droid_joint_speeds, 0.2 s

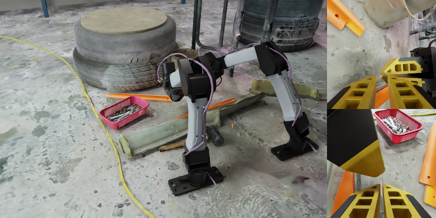R joints 18 127 95 -31 -56 -56, 429 55 103, -1 87 -50, 100 0 -2, 3. L joints -7 98 57 -2 34 -38, 422 87 120, 54 -62 -57, 2 -67 74, 15. Camera -586 593 788, 77 -31 -56, -37 -93 0

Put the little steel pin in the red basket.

[0.00, 0.00, 0.00, 0.00, 0.00, 0.00, 1.00, -0.05, 0.04, -0.03, 0.09, -0.04, -0.04, 0.84]
